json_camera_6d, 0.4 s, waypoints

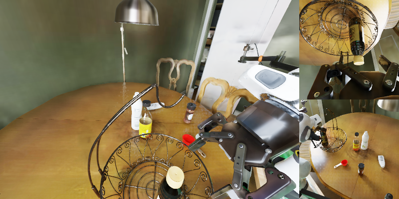R 99 139 238, -66 69 30, 13 50 -86, 88. Camera 461, 6 -87 -50
{"arm": {"position": [0.099, 0.139, 0.238], "rotation": [0.741, 0.525, 0.417, 0.128, 0.500, -0.856], "gripper": 0.088}}

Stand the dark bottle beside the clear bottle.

{"arm": {"position": [0.045, 0.190, 0.258], "rotation": [0.736, 0.528, 0.423, 0.132, 0.502, -0.855], "gripper": 0.088}}
